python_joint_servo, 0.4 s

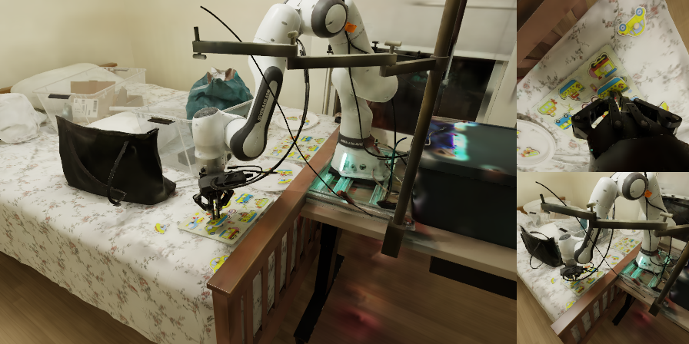R joints 59 34 -2 -120 8 154 89, 309 485 60, -3 2 -100, 61 79 0, 12. Camera -228 1201 718, 41 -77 -49, -88 -47 0
arm.servo_j([1.035, 0.592, -0.032, -2.099, 0.139, 2.686, 1.548])
arm.gripper.move(0.012)

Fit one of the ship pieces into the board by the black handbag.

arm.servo_j([0.974, 0.408, 0.023, -2.468, 0.189, 2.849, 1.461])
arm.gripper.move(0.000)
